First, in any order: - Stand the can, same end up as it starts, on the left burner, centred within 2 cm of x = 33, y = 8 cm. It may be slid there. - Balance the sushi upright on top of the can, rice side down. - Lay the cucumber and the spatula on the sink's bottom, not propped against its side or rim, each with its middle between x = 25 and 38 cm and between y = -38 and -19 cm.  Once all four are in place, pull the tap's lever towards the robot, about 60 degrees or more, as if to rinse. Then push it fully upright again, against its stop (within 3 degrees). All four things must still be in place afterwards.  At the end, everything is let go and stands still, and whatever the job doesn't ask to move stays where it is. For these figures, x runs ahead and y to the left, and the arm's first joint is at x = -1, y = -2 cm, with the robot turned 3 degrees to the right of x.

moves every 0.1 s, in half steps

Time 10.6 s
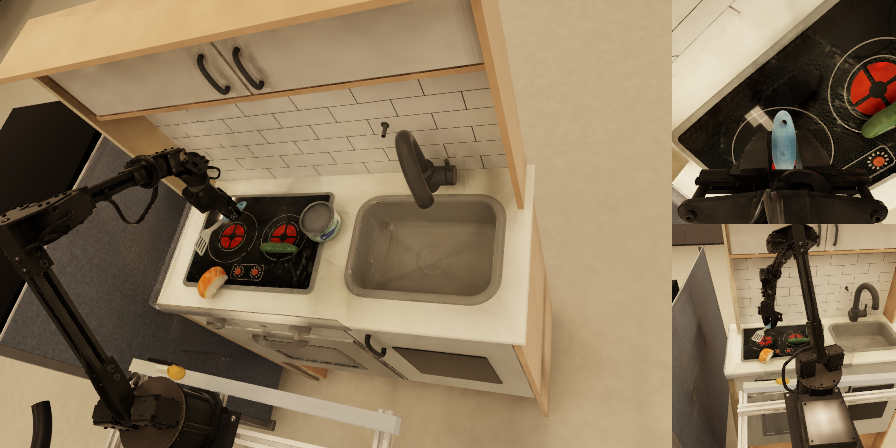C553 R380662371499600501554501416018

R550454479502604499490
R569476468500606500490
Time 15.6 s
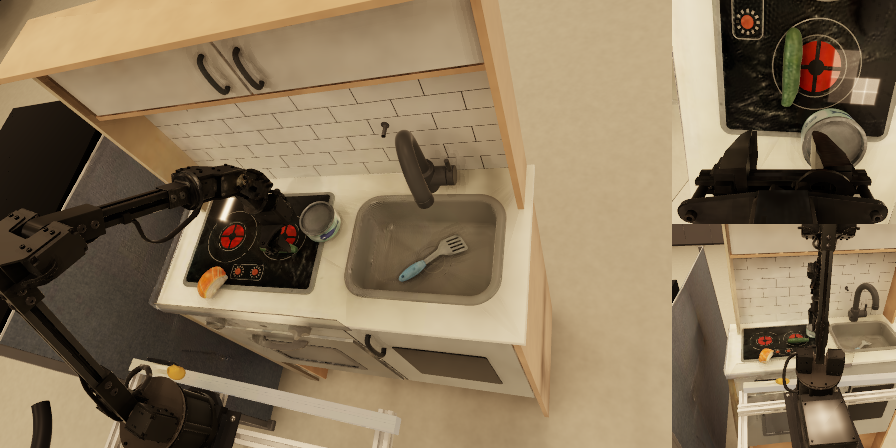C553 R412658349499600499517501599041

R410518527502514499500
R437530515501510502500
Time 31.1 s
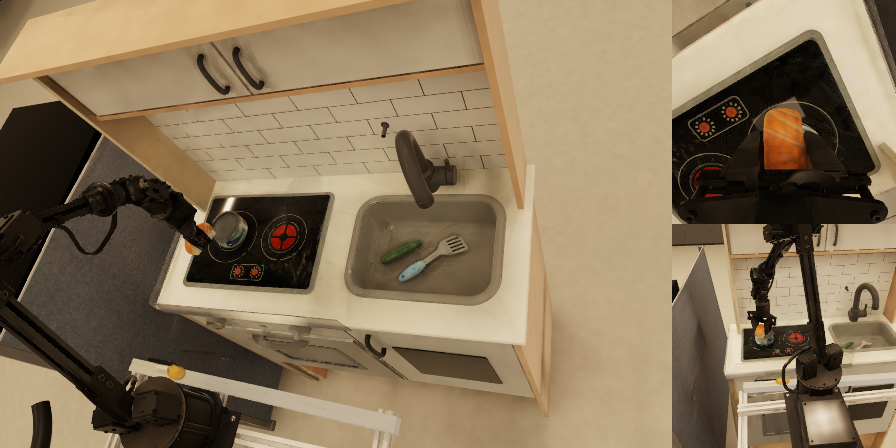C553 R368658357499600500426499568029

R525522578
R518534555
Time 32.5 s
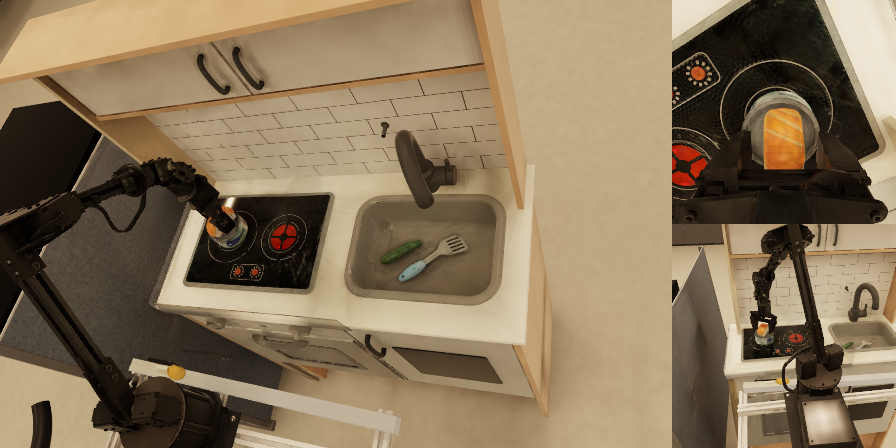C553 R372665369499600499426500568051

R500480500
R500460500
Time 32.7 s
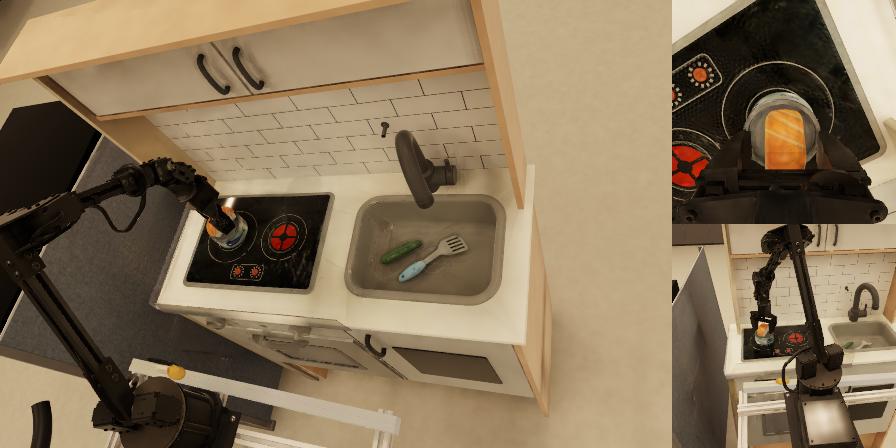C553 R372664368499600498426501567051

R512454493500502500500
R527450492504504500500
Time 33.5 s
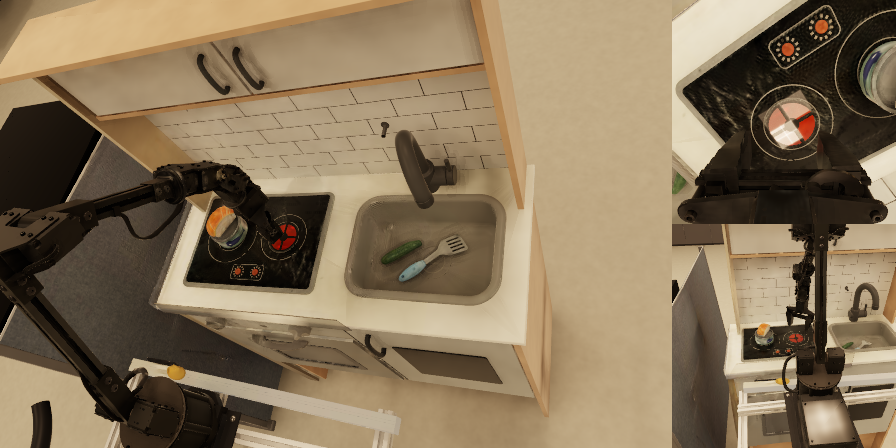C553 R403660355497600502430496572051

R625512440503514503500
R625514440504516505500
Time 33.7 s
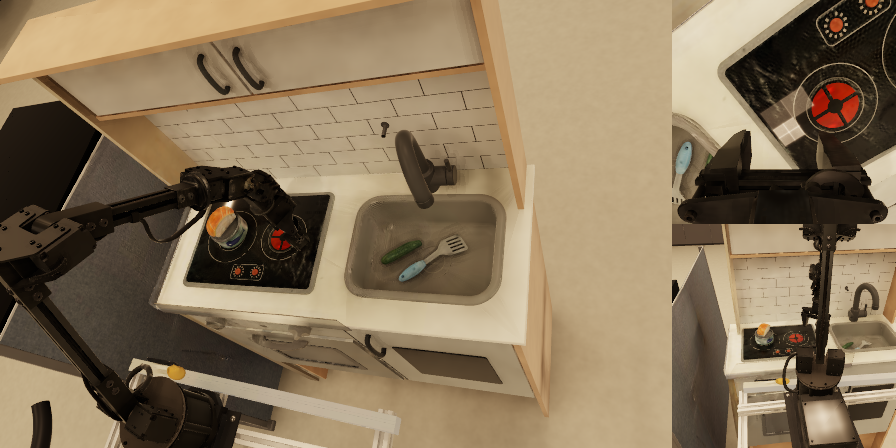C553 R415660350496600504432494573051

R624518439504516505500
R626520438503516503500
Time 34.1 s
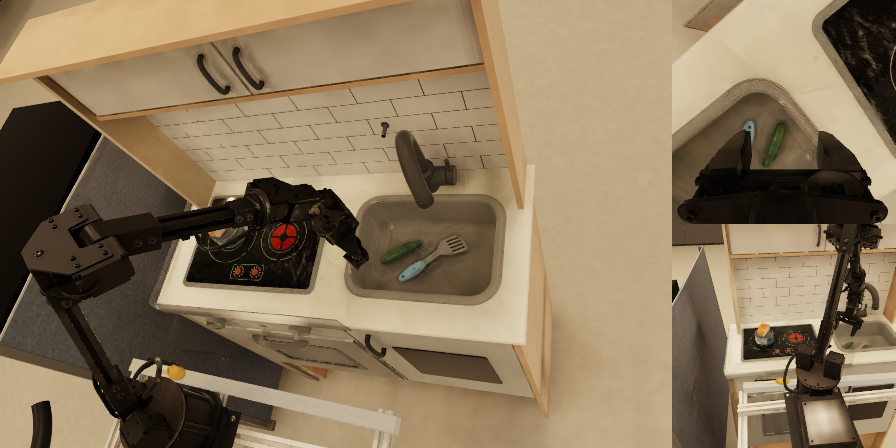C553 R436663340495600507437492577051

R624518443507520508500
R625516447514524510500
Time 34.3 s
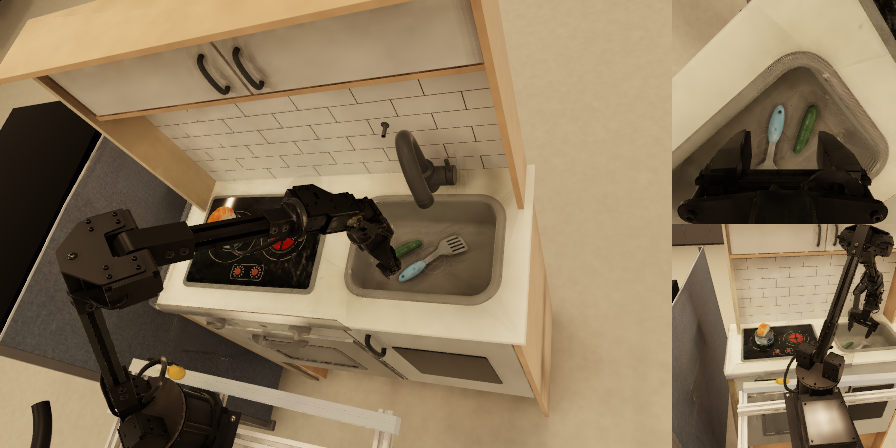C553 R451664334492599511443487581051

R624510460533542520500
R624506471549556529500
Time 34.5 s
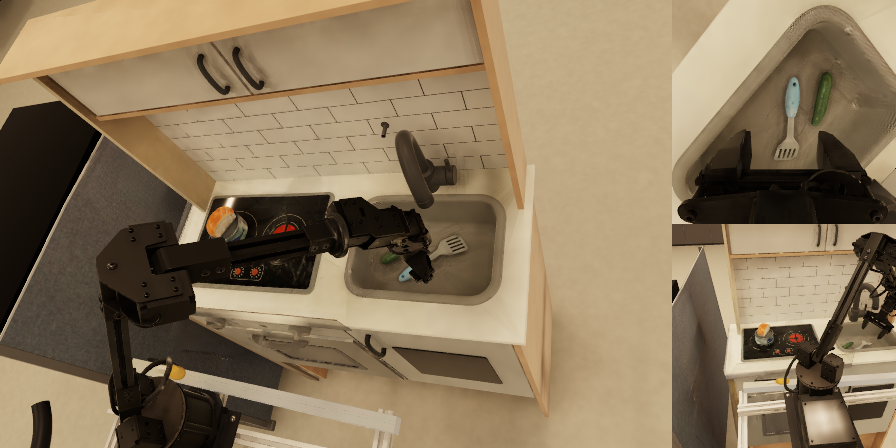C553 R462664332486595526458470586051

R609498494557564538500
R593494514560566546500
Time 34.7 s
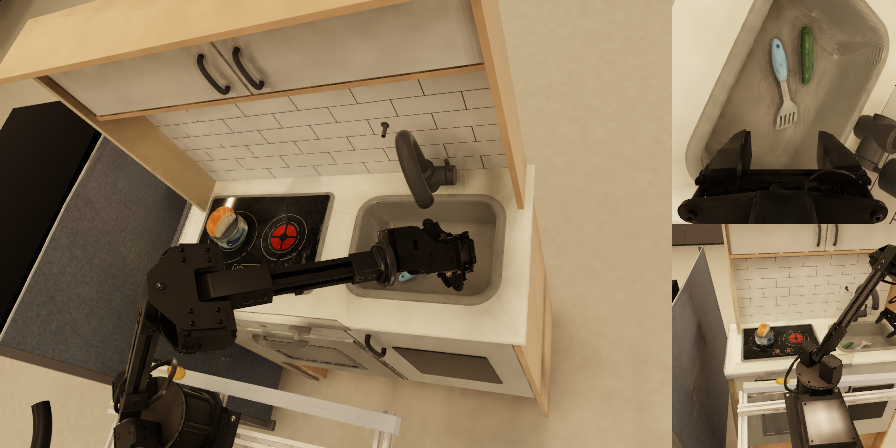C553 R473663332482585550483447583051

R558492551546550538500
R532490580531534525500
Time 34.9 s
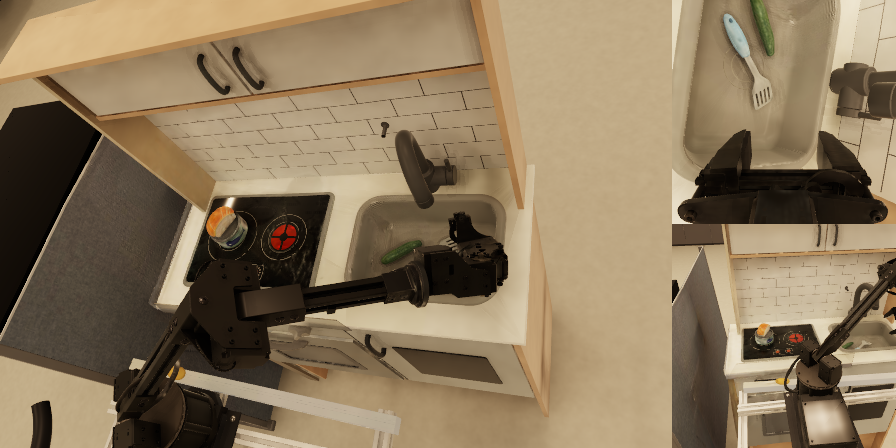C553 R479662336484574565506435575051

R501486604518520513500
R486482616510510503500
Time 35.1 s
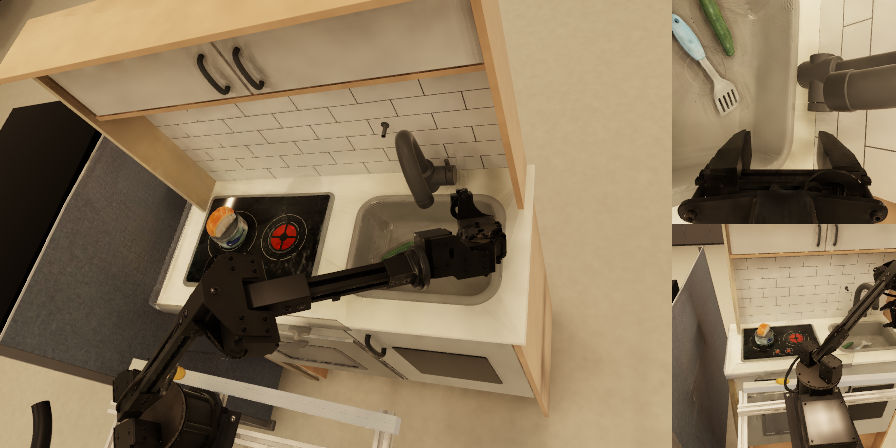C553 R479660346485569570513431571051

R481484610506508500500
R483484598506508500500
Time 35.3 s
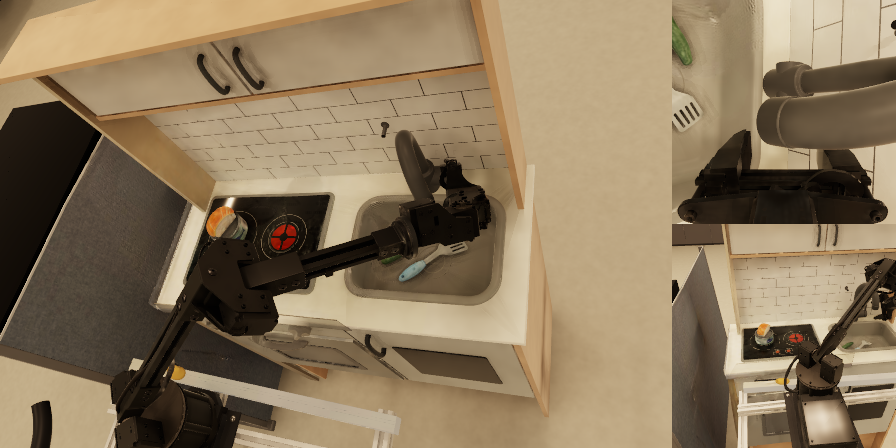C553 R478658357487568572515429569051

R495508572504504499500
R503528552
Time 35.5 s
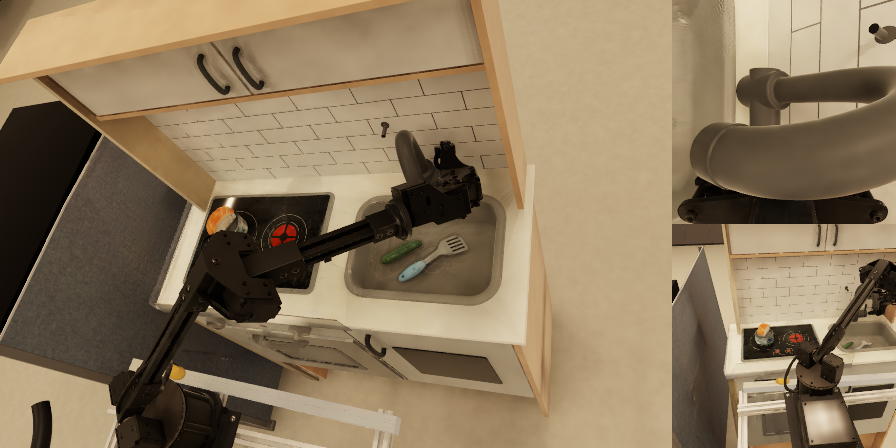C553 R477658364488567573515428568051

R503542531
R502546516
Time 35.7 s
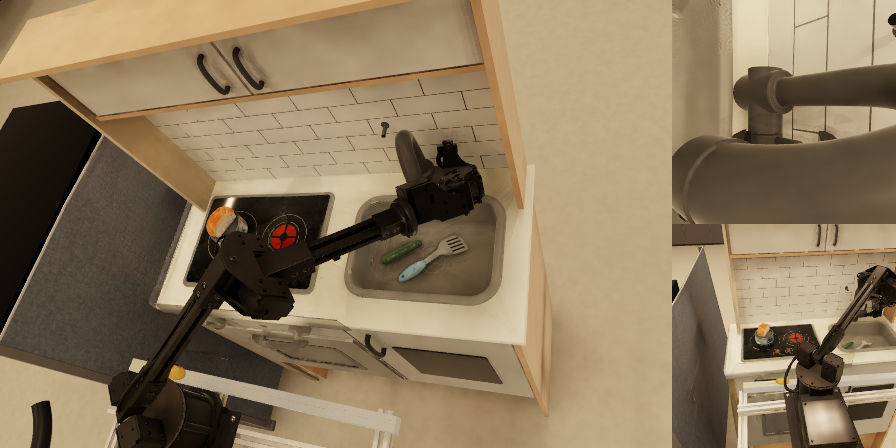C553 R478662366488567573515428568051

R501538502
R500532494
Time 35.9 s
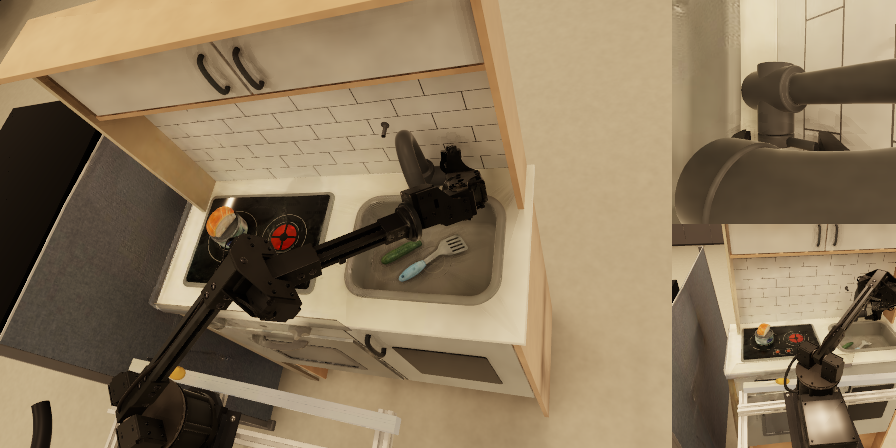C553 R478665366488567573516428568051

R495518476
R490510463
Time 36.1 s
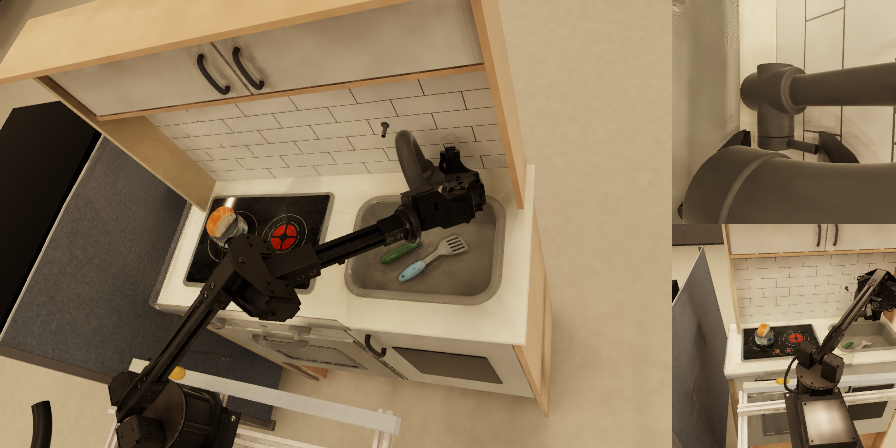C553 R478665367489566575515427567051

R484512457
R490512450
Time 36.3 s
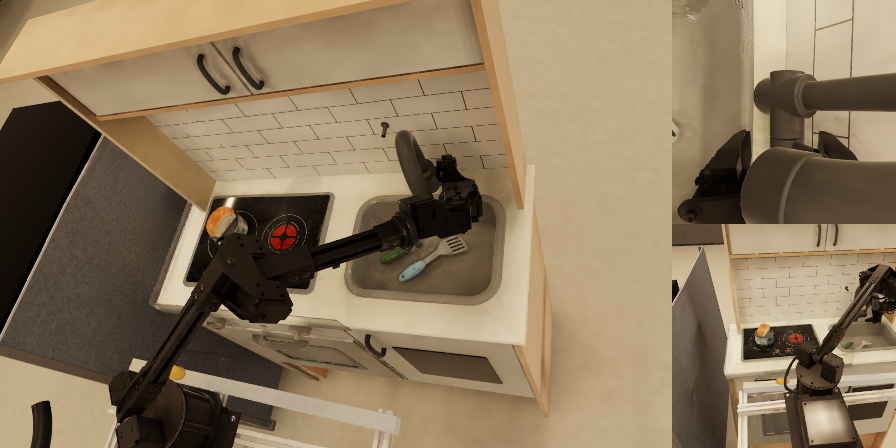C553 R476665363488565575515427567051

R492522456
R496528461
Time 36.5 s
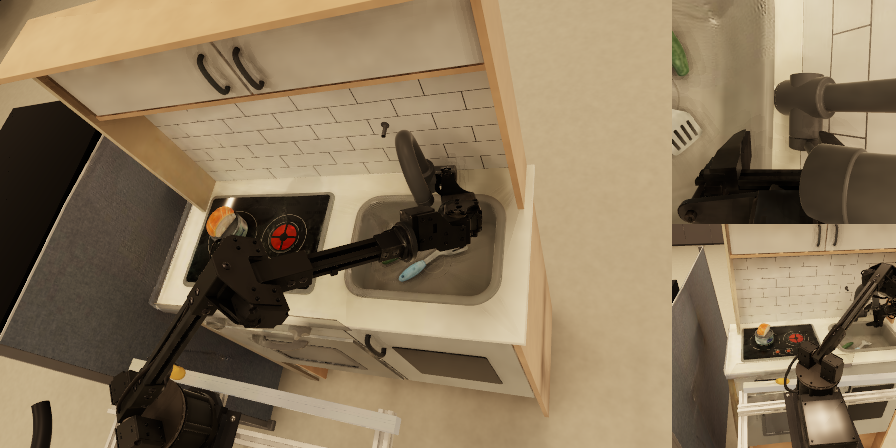C553 R475667359487566574514427567051

R498534471
R498538477
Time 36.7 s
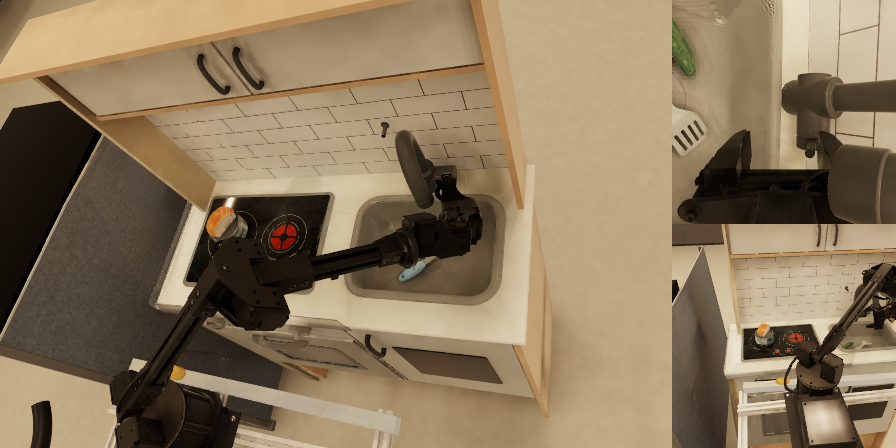C553 R474668358488565575513426566051

R499542481
R501546485497504503500
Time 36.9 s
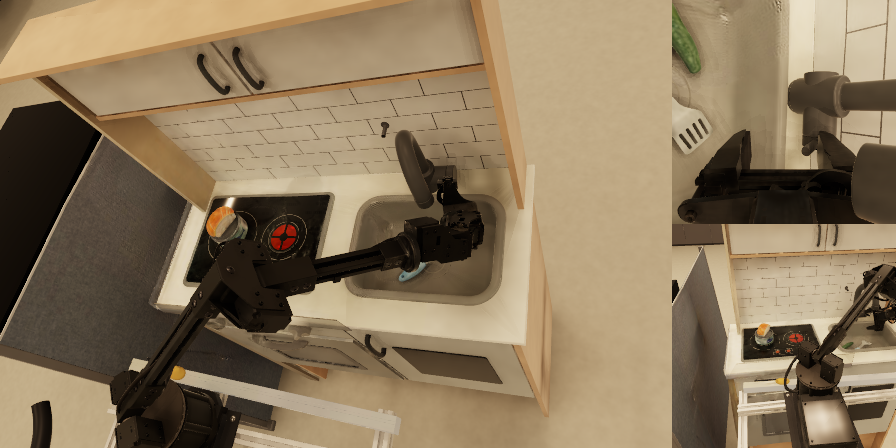C553 R475670357488565575513426566051

R500528496498504505500
R504504509
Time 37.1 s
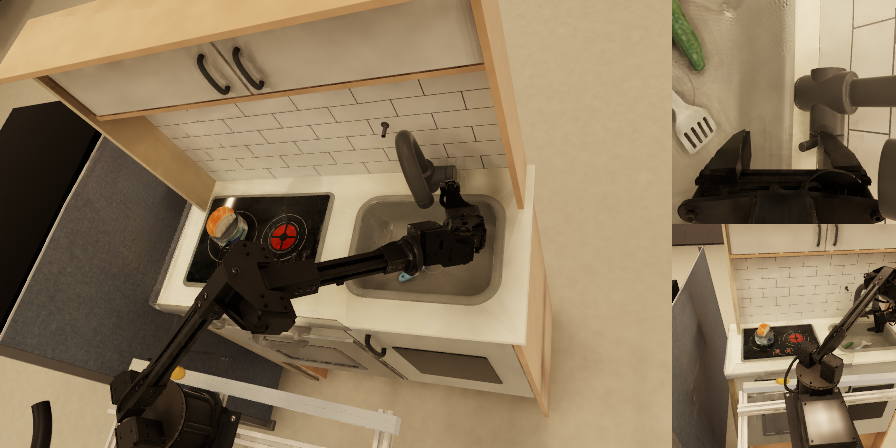C553 R475671357489565575515426566052

R507486525
R506474538
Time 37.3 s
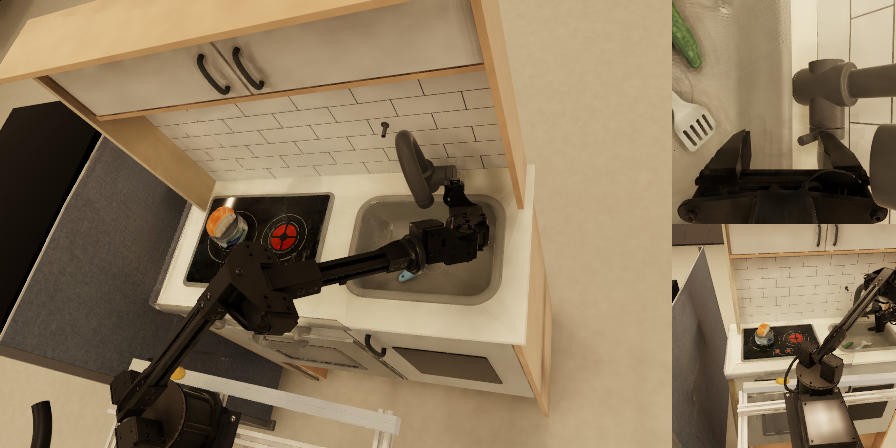C553 R477671357490566574519428567052

R503462542497496499500
R491462544497490497500
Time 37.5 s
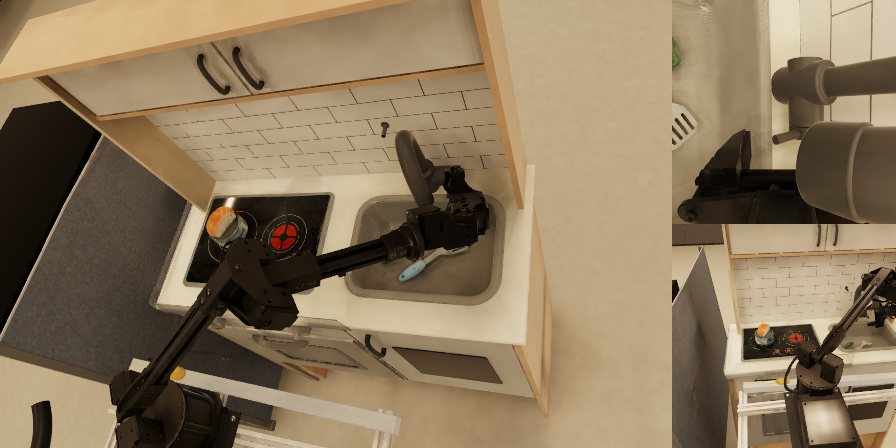C553 R477668361489567574518429568052

R495482526499494498500
R504498505502502499500
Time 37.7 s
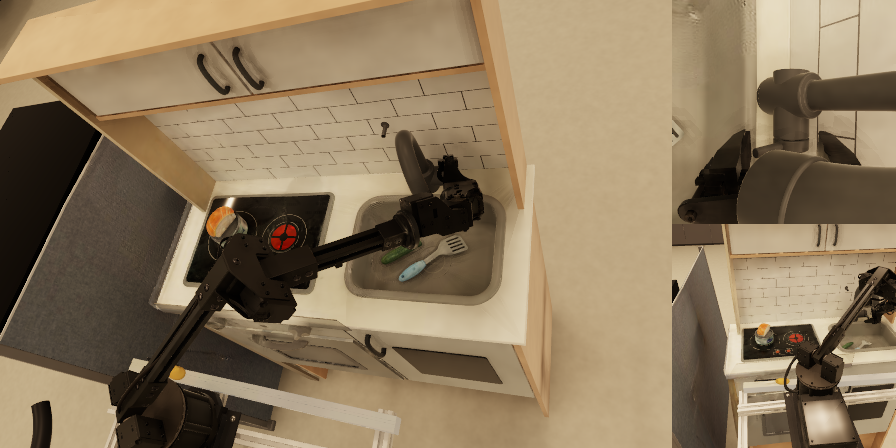C553 R476666364487567573516429568052

R504504494
R503500497
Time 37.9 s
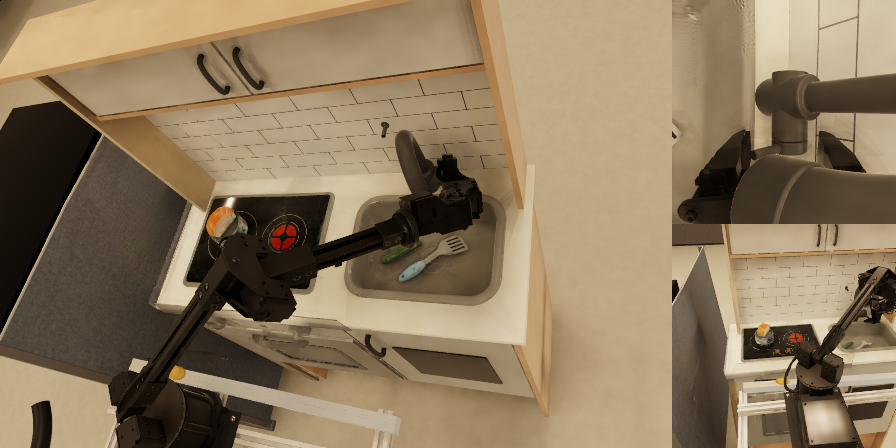C553 R476666364487567573515429568052

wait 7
R500480504512498498500
R498460511523496498500
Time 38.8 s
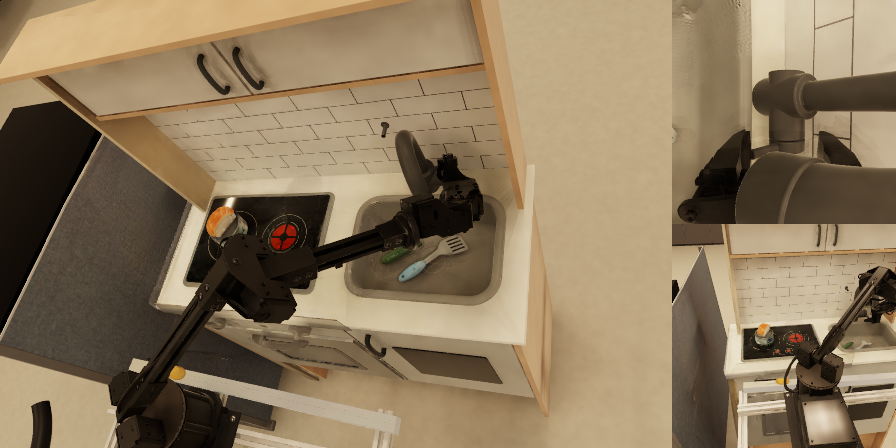C553 R476666364488564576516426565052

R496460508523494498500
R499456509522494496500
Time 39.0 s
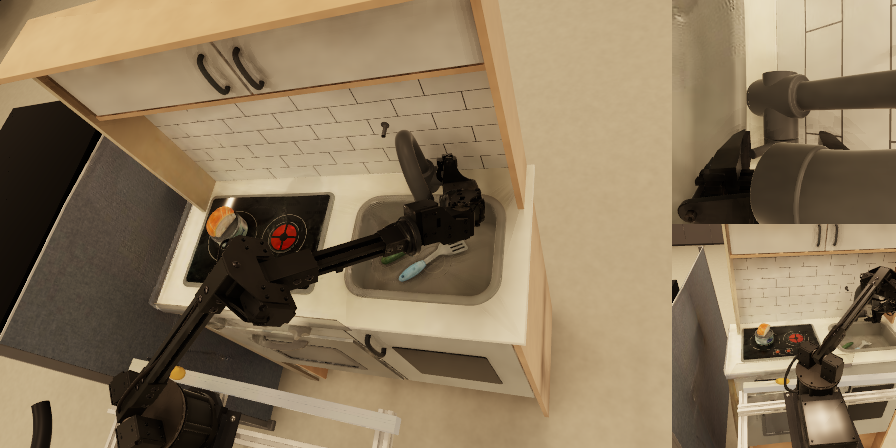C553 R476664364487558580515421560052

R500456513519494495500
R502460516519494495500
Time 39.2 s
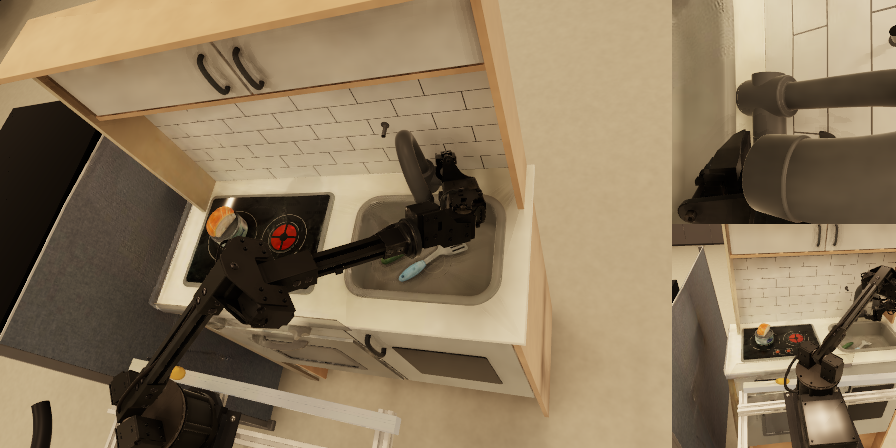C553 R476661364486554583515418555052

R501464521521494494500
R505466524521496492500
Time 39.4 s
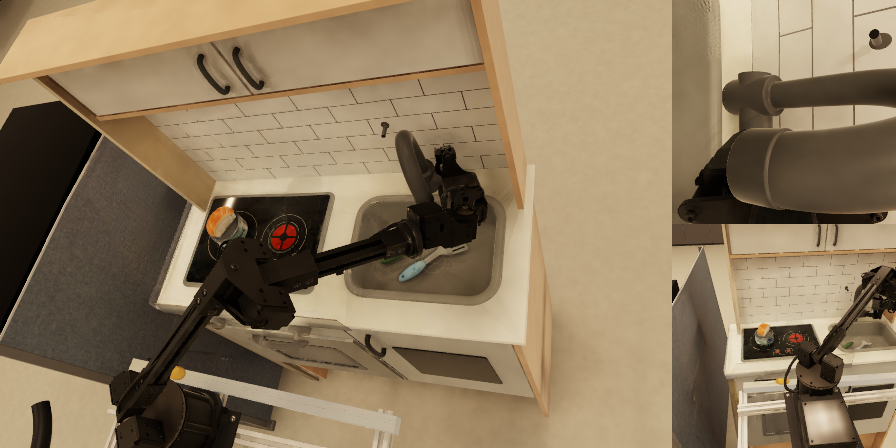C553 R477658365487549586513414550052

R507476529517496494500
R504482535513496495500
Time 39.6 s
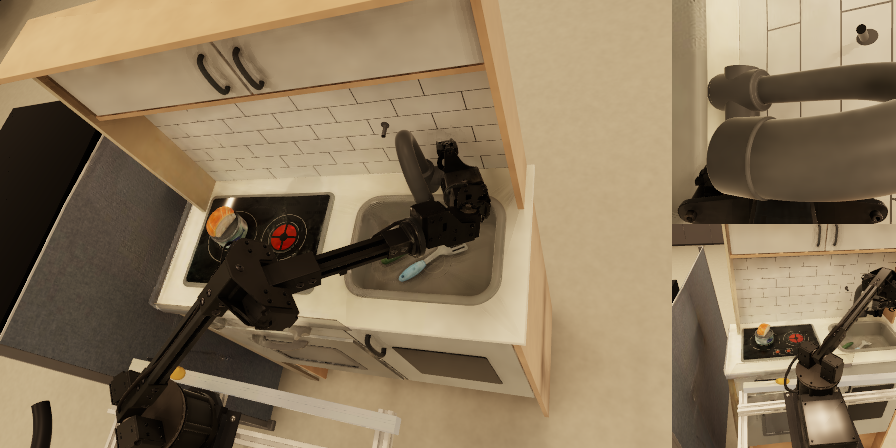C553 R479656367488545589511412546052

R503486537509496496500
R498492539504496500500
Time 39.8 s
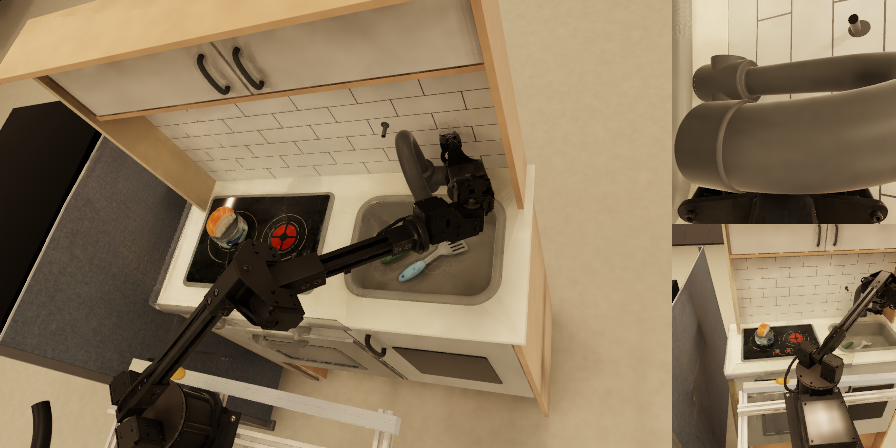C553 R480655369489543590510411544052

R492494529
R489496517
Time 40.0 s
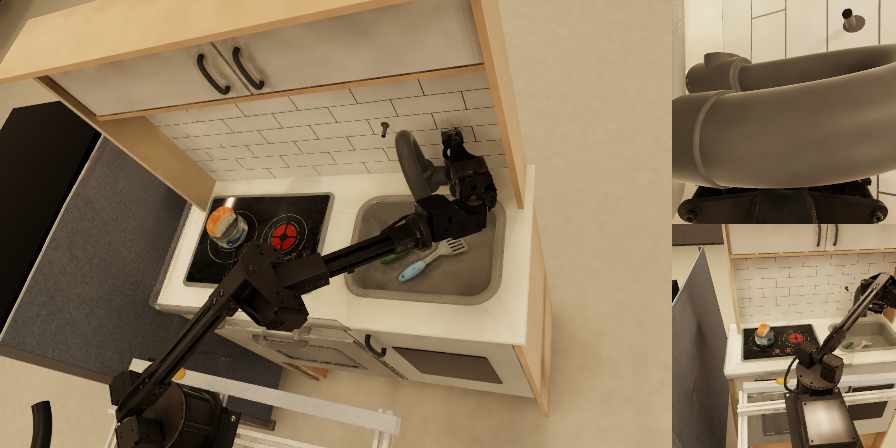C553 R481655369488542590511411544052

R485490493503494497500
R481488473502494499500
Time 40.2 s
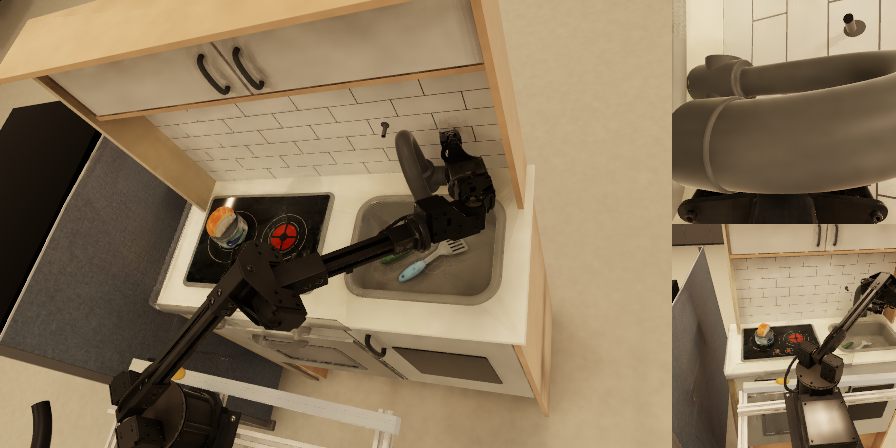C553 R480655369488542590509410543052

R486492458482500504500
R499488447464506507500
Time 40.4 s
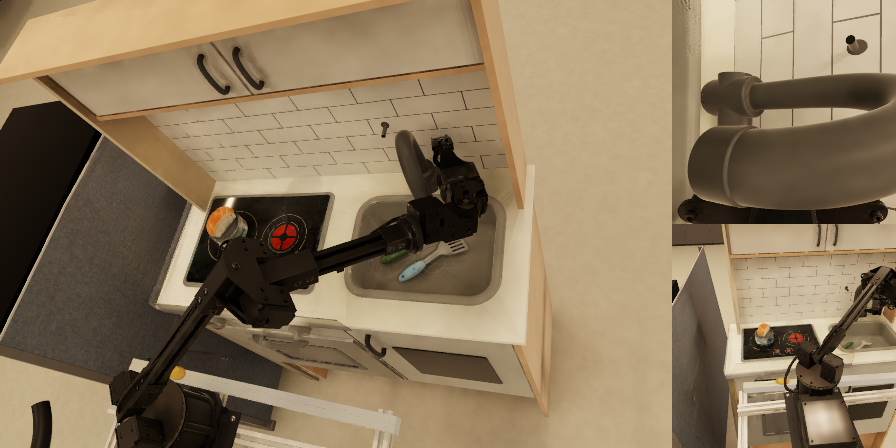C553 R477655367485545588510412546052

R505488456457508505500
R510492464459510505500
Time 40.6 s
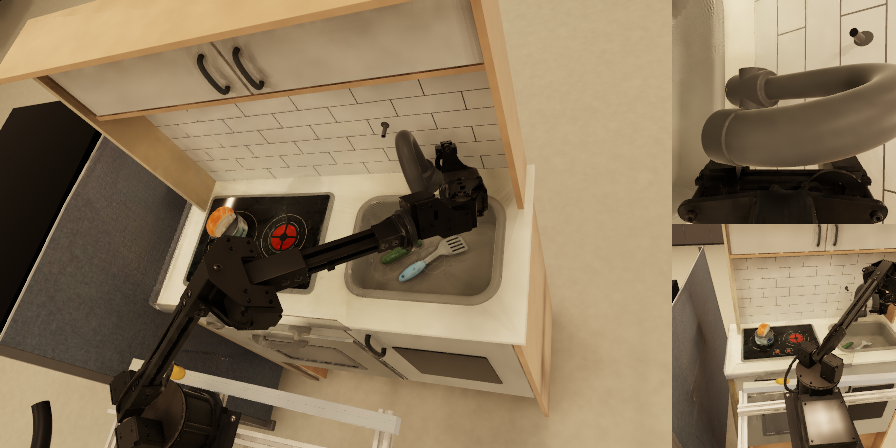C553 R478654361487561578515423562052

R509494473475506501500
R511492477492504495500
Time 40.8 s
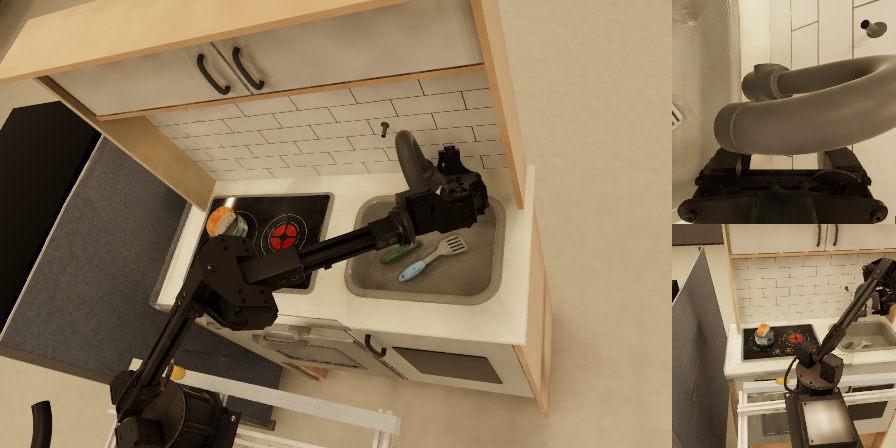C553 R478654359488566574517428567052

R502494493499500498500
R493500505501498502500
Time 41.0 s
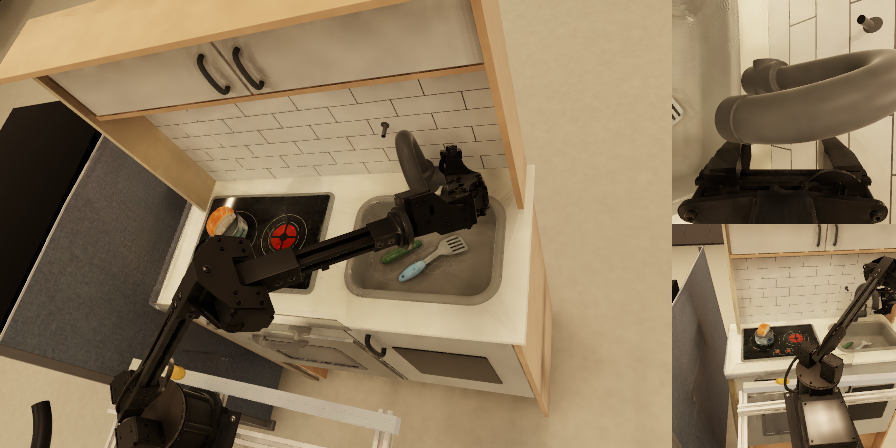C553 R479653358489566574517428567052

R490504508
R493502505
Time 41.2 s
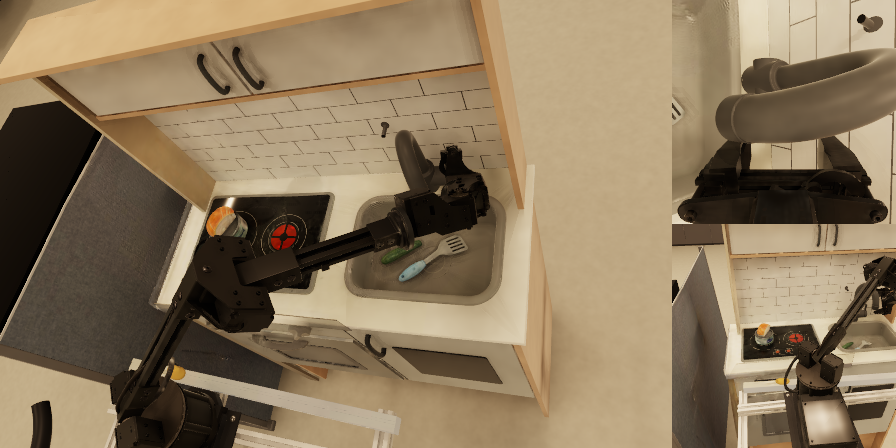C553 R479653358489566574517428567052

R494502502
R495502504
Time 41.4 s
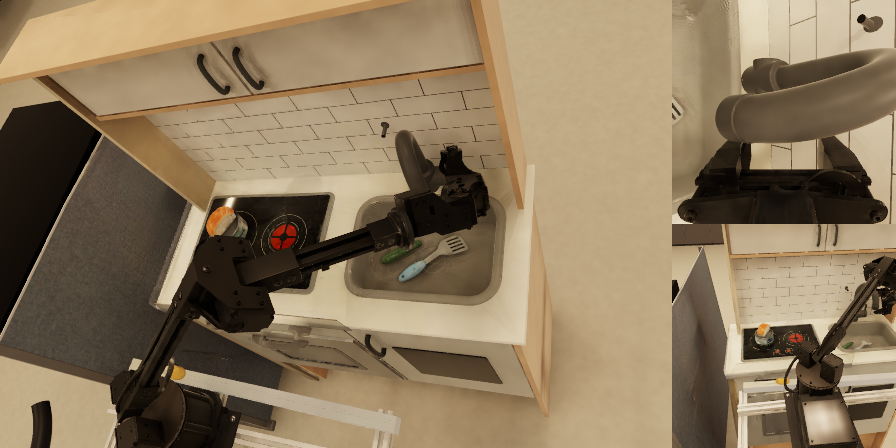C553 R479653358489566574517428567052

R495500504
R496502501
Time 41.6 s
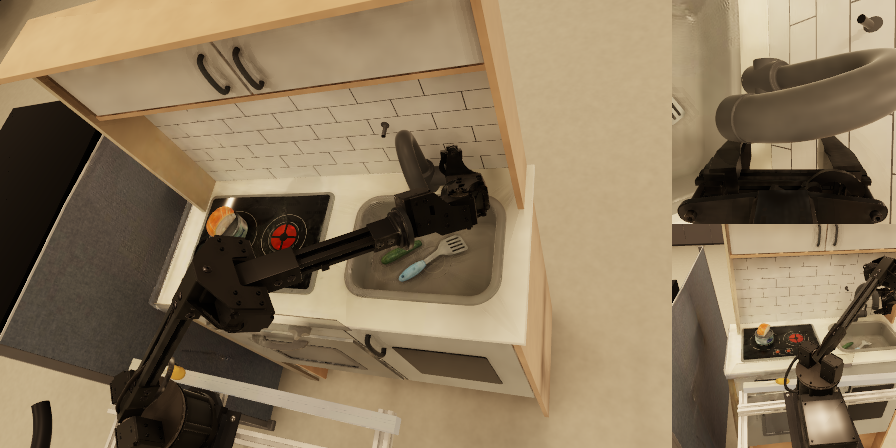C553 R479653358489566574517428567052

R496502501
R496502501
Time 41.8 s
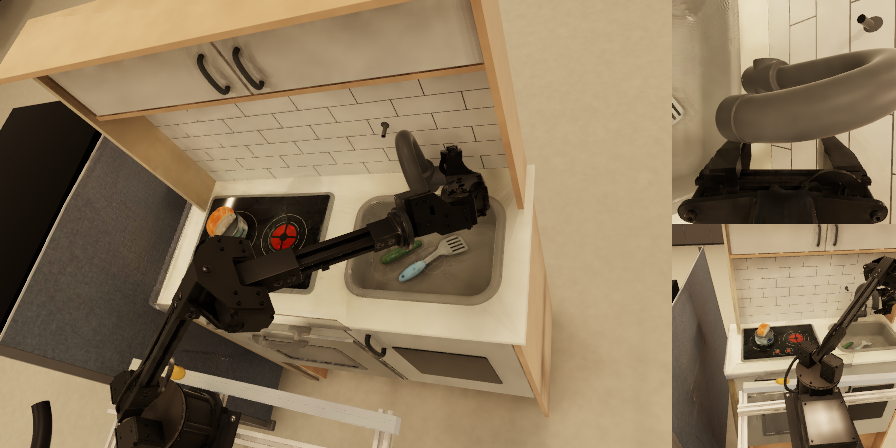C553 R479653358489566574517428567052

R495500504
R495500504
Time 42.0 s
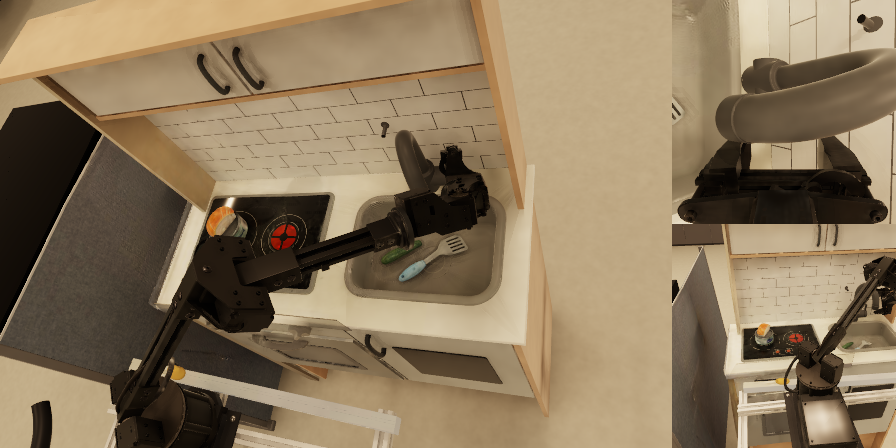C553 R479653358489566574517428567052

R496502501
R496502501
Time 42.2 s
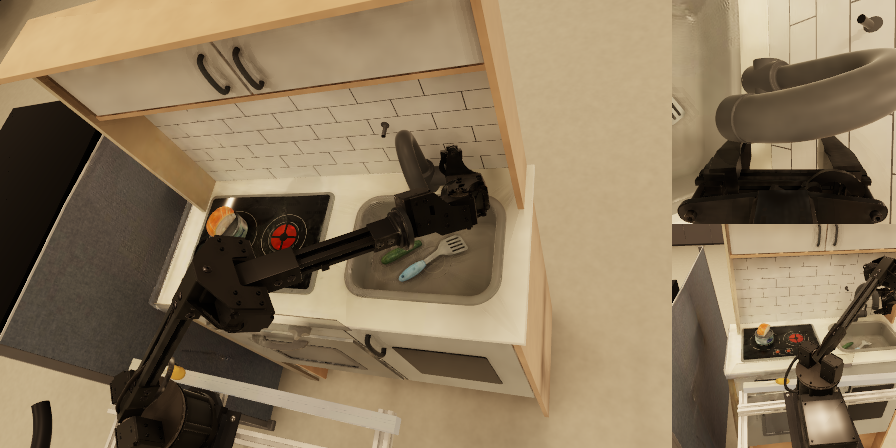C553 R479653358489566574517428567052

R496500501
R495500504
R495500504
R496502501
R496500501
R496502501
R495502504
R495502504
R496500501
R496500501
R496500501
R495502504
R495500504
R496502501
R496500501
R496502501
R495502504
R495502504
R496500501
R496500501
R496500501
R495500504
R495500504
done
